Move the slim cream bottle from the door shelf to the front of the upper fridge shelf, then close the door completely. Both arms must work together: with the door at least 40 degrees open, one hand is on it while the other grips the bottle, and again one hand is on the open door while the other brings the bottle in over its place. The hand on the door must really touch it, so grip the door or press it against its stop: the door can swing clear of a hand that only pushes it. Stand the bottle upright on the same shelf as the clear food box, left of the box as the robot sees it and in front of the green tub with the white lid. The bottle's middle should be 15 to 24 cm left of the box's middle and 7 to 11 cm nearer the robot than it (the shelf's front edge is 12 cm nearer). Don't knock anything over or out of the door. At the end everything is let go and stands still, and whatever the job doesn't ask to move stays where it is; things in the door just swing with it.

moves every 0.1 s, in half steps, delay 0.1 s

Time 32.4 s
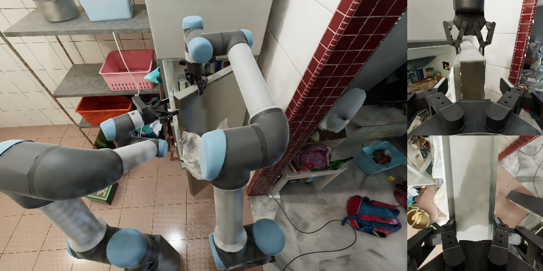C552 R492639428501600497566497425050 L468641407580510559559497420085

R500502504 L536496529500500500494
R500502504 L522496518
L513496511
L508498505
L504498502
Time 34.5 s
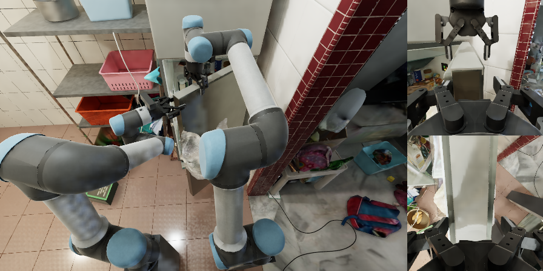C552 R491639428501600497566497425084 L474641411580510559559497420064

R506432497500498500500
R507416495
R508422495 L491500509
R506432497 L482502521
R506454499 L468502541
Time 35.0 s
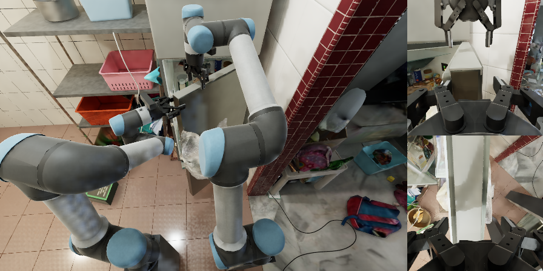C552 R492629427501600497567497425085 L474641411580510559559497420063

R504472498 L457504560
R504486500 L442504585
R504494500 L433506602
L422506628
L417508647
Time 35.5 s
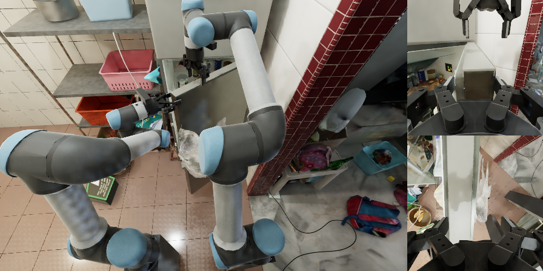C552 R492624427501600497567497426085 L467641421580510559559497419063

L417508665500500500510
L418510677500500500510
L425510686500500500516
L431512691500500500516
L443512690500500500516
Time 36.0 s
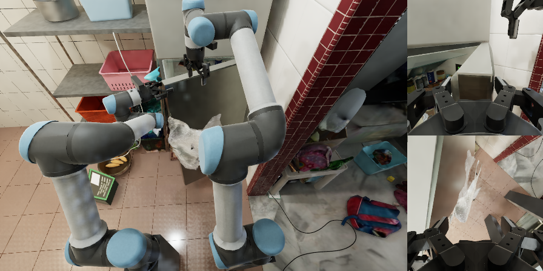C552 R493624427501600497567497425085 L456641445580510559559497419071

L451512686498500500511
L463510673498500500509
L470510660498500500506
L478510639
L481510621
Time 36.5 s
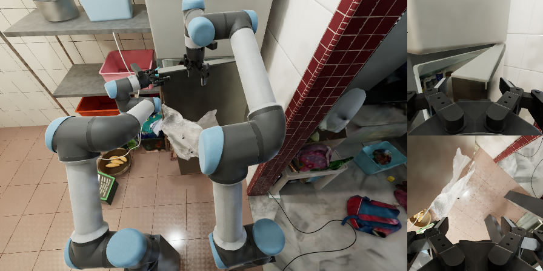C552 R493624427501600497567497425085 L449642472581510558559497419084

L487508601
L488508587
L492508572
L493506558
L479506534
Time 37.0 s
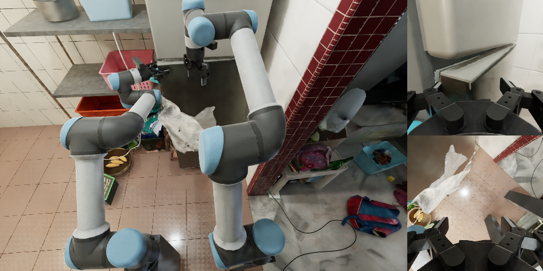C552 R493624427501600497567497425085 L448643487581510558559497419085

L465506515
L448506495
L435506482
L423504457
L415502434
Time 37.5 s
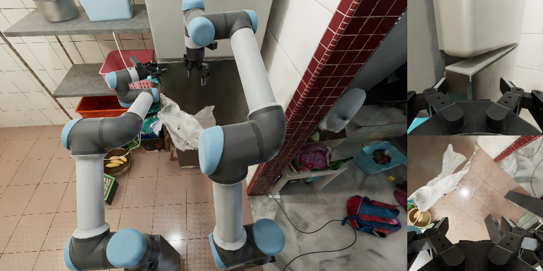C552 R493624427501600497567497425085 L443643489581510558559496419085

L413500422
L415498416
L428498425
L441496439
L460496458
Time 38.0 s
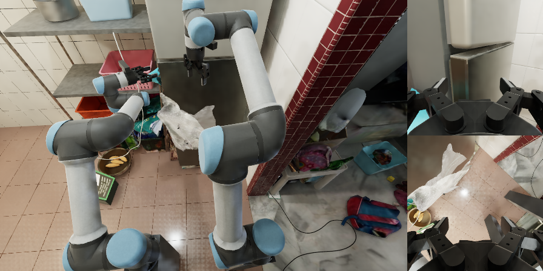C552 R493624427501600497567497425085 L431644478581510558559496419085

L474496474
L485498485
L491498493
L494498495
L494498497
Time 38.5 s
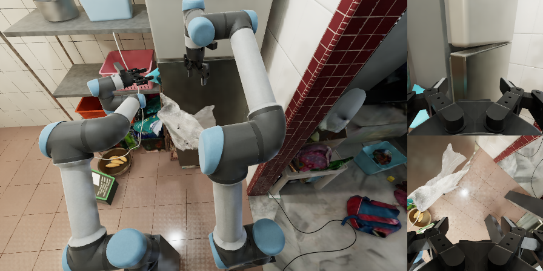C552 R493624427501600497567497425085 L427644474581510558559496419085

L496498498
L496498498
L496498500
L496498500
L496498500
L496498500
L496498500
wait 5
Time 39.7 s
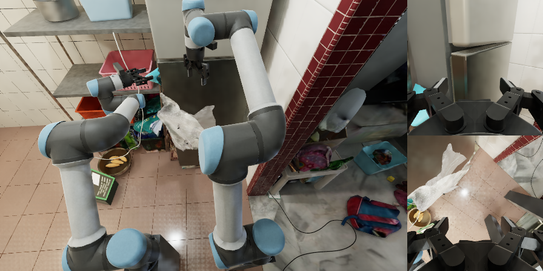C552 R493624427501600497567497425085 L426644474581510558559496419085

hold
hold
hold
hold
hold
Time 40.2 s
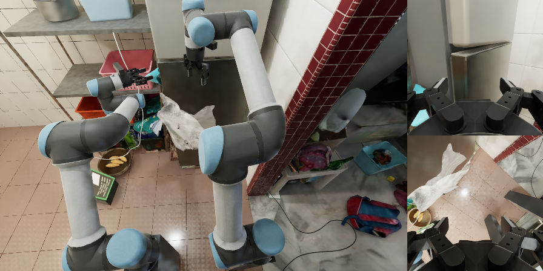C552 R493624427501600497567497425085 L426643474580510558559496419085

hold
hold
hold
hold
hold
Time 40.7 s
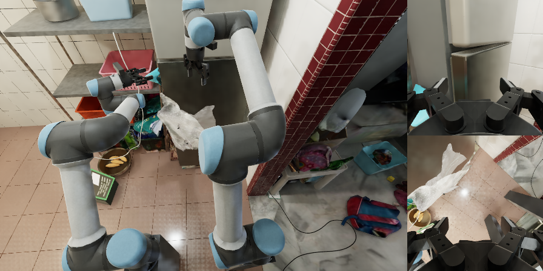C552 R493624427501600497567497425085 L426643474580510558559496419085

done
